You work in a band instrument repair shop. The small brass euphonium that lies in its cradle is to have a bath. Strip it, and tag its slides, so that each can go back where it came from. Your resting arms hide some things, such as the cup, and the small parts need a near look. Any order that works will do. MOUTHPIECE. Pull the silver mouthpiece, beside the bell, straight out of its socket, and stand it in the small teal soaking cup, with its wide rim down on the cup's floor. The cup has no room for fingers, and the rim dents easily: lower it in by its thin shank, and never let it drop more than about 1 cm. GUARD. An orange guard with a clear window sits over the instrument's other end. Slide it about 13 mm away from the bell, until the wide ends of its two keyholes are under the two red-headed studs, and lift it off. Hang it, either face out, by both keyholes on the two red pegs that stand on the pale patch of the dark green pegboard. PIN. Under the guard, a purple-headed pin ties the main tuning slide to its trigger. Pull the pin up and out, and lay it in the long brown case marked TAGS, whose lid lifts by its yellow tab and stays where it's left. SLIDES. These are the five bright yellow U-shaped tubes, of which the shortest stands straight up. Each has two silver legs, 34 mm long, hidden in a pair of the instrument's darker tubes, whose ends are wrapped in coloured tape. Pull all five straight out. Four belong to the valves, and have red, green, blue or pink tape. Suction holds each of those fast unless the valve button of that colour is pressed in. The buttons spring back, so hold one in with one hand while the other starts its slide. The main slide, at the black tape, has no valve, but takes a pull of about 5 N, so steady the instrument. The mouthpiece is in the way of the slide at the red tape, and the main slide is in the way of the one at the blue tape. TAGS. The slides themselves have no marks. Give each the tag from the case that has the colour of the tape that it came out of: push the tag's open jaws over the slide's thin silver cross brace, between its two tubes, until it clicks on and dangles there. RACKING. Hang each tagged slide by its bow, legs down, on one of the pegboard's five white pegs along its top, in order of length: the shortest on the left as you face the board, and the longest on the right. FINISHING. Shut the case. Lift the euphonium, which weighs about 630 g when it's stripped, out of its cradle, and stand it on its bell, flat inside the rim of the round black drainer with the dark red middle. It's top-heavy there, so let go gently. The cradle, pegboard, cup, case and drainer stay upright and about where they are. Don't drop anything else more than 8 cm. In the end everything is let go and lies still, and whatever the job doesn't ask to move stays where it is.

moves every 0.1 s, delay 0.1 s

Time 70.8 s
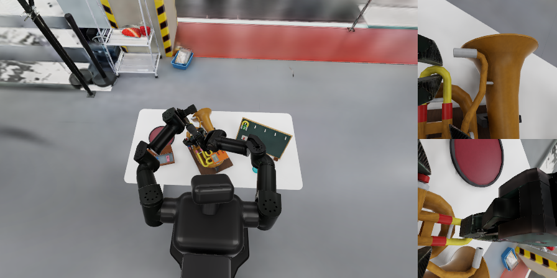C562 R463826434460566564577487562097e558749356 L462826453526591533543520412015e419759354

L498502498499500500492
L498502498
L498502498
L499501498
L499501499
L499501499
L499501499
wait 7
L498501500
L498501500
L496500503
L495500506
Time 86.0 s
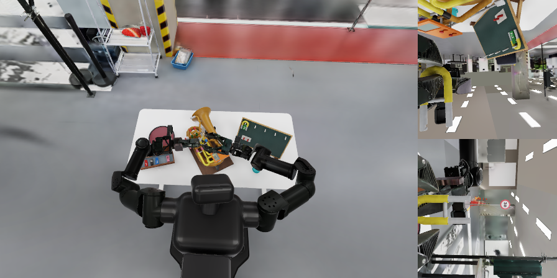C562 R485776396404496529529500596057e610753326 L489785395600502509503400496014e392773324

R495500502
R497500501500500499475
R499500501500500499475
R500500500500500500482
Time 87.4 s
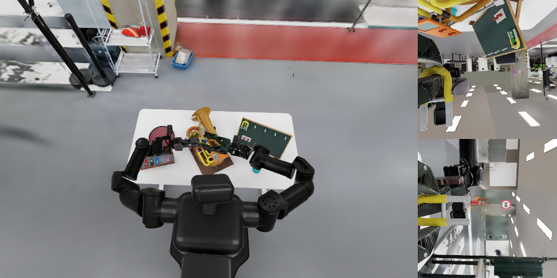C562 R483776396404497529529500596045e609753328 L489785395600502509502400496019e392773324

L500499500500500500505
hold
hold
hold
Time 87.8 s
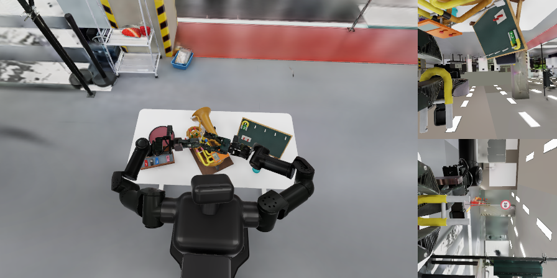C562 R483776396404497529529500596045e609753328 L489785395600502509502400496026e392773324

L486499498
L471499497
L463506496499499504500
L463510497499497507500
R499499498 L471508498500497507500
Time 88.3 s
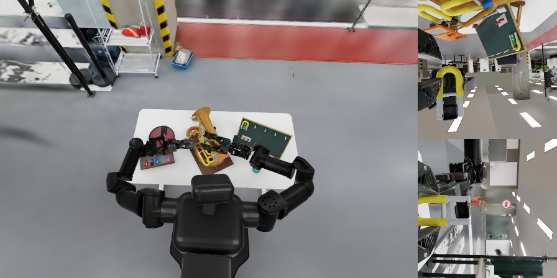C562 R483777397405497530530500595045e609753328 L478785394599504509504400496026e387769322

R499499498 L473511496500496511500e477477485
L470516494499495515500e473471480
L476514496499496512500
R504503494499498495490 L477514495499496512500
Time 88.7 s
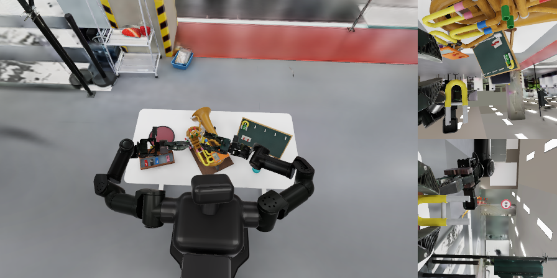C562 R483777397405497530530500596045e610753327 L467789392597519514520402496026e378761316

R508508490498496491490 L471517495500495516500
R507503493499497493490 L476512497500496512500
R507504492499497493490 L477512496499496512500
R508507488498496490490 L470517495499495516500
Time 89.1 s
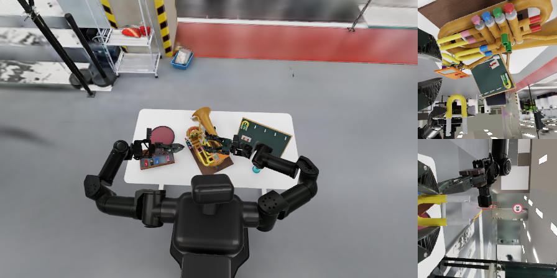C562 R485779393404507526526500597045e612749326 L458794390592536519537407498026e372752310

R507504493499497493490 L475512496500496512500
R506503492499497493490 L476513495500496512500
R508509489498496490490 L470517494500495516500
R506503492499497493490 L476512495499497512500
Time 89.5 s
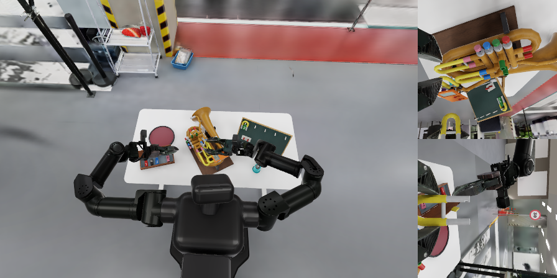C562 R488783389404521520521500598045e615745324 L447799388582552525554416500026e368739305

R502499498 L477513493499497512500
L470516494499495516500
L475513493499497513500
L476515492499497512500
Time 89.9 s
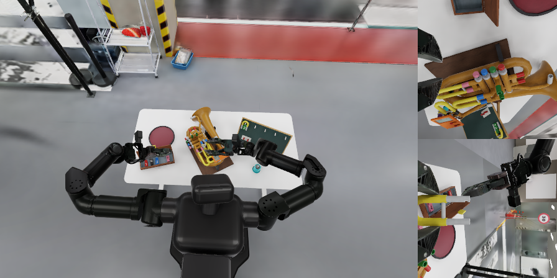C562 R489783388405524519519500598045e616742324 L437803386569566529568427504026e366720303

L469516494500495516500
L475511496500496512500
L476510495499497511500
L468514495500495516500
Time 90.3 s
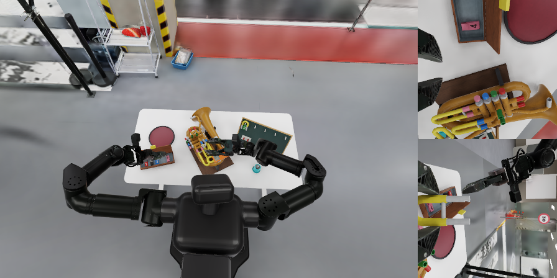C562 R489783388405525519519500598045e616742324 L428809383555577531580440508026e368710301

L475509497501496512500
L477510494500497512500
L468514495500495516500
L476509497500496511500
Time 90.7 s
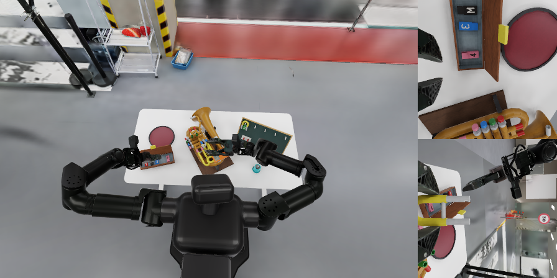C562 R489783388405525519519500598045e616742324 L417814381537586534589456512026e369704300

L476510496500497511500
L467513496500495516500
L477509495500496512500e503491503
L478510495500497511500e503493504
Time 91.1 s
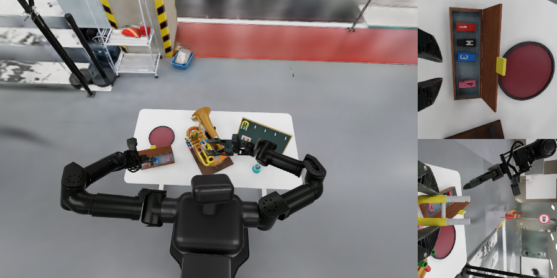C562 R489783388405525519519500598045e616742324 L406819379519591536595473518026e370701299

L468513494499496516500
L476510495499497512500
L481515499500497509500
L476523502501496511500
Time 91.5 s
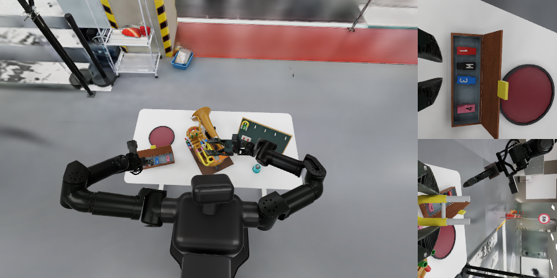C562 R489783388405525519519500598045e616742324 L397823378502593536597490522026e370701301

L479524501500497509500
L487521505500498505500
L492519509
L495517508
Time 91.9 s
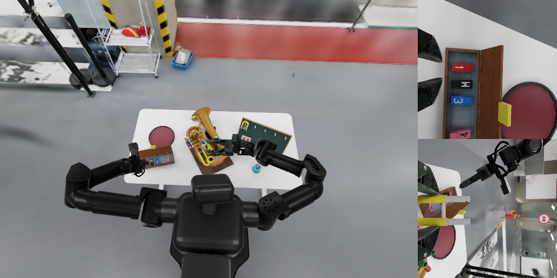C562 R489783388405525519519500598045e616742324 L391833379491593536597500525026e368709303

L495513507
L495510506
L495508505
L495507504
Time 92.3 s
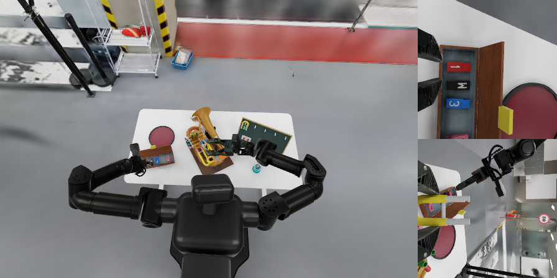C562 R489783388405525519519500598045e616742324 L390838381491593536597500525026e367717304

L495506504
L496506504
L496506505
L496504504
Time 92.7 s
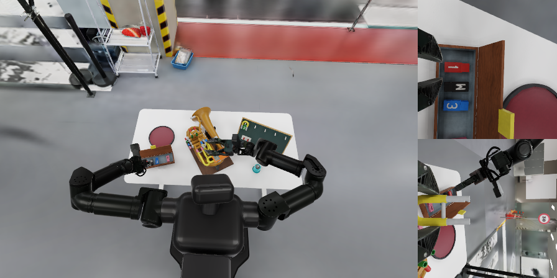C562 R489783388405525519519500598045e616742324 L390841382491593536597500525026e366721303

L496501503
L496500502
L496500501
L496500501
L496500501
L497500501
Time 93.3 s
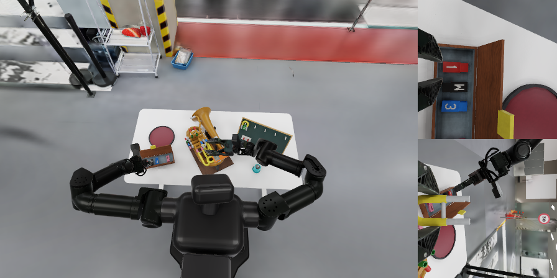C562 R489783388405525519519500598045e616742324 L390841382491593536597500525026e366723303

L498500501
hold
hold
hold
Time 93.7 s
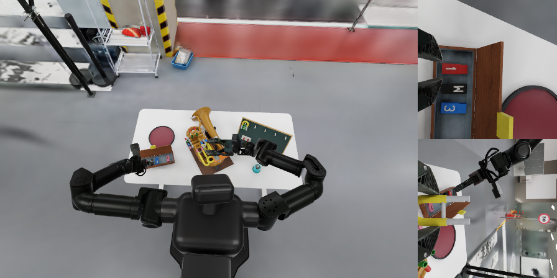C562 R489783388405525519519500598045e616742324 L389841382491593536597500525026e366724303

hold
L498507504500501500500
L497513507500502500500
L498513505
L499510504
L499509504
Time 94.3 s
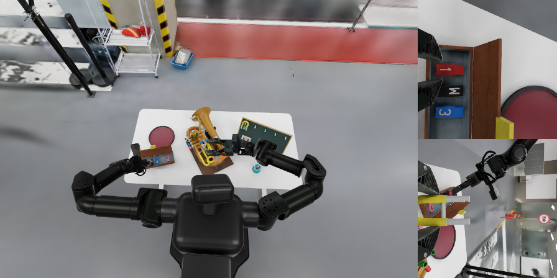C562 R489783388405525519519500598045e616742324 L388846385491593536597500523026e366730302

L500508503
L500503503
L500503503
L499505503
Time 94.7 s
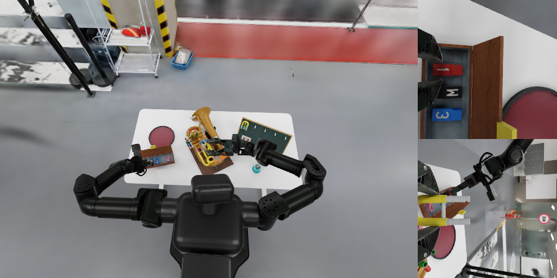C562 R489783388405525519519500598045e616742324 L388849385491593536597500524026e366736301

L500506503
L500506503
L500503502500501500482
L500500501500501500482
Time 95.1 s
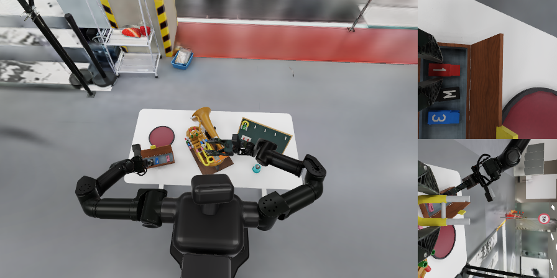C562 R489783388405525519519500598045e616742324 L387851386491593536597500523024e367739301

L500499501500500500486
L501499500500500500489
L501500500500501500489
L501500500500501500489
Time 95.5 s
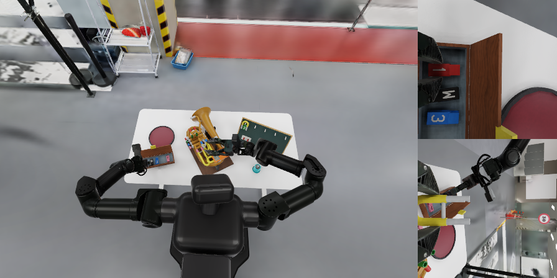C562 R489783388405525519519500598045e616742324 L387851387491593536597500523020e367740301

hold
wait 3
L500485500
L500469500
L498454497
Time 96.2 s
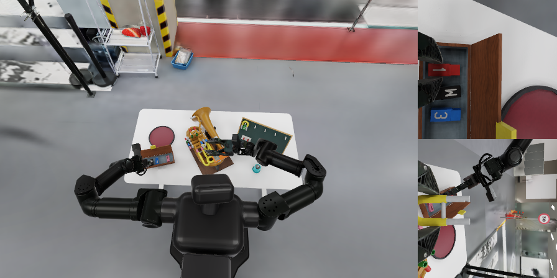C562 R489783388405525519519500598045e616742324 L388847386491593536597500523020e367734302

L499447490
L503447487500504500490
L509448489502507499490
L517464497504512497490
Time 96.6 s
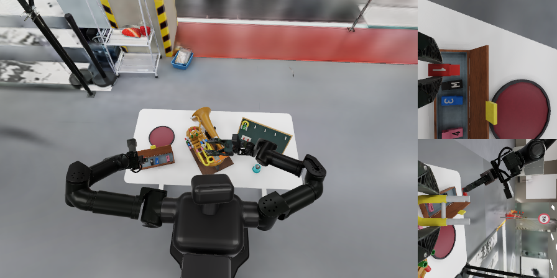C562 R489783388405525519519500598045e616742324 L389826383494593537598498519020e369707304

L524481502505516496490
L527491502505517496490
L527491503506517495490
L527491504506517495490
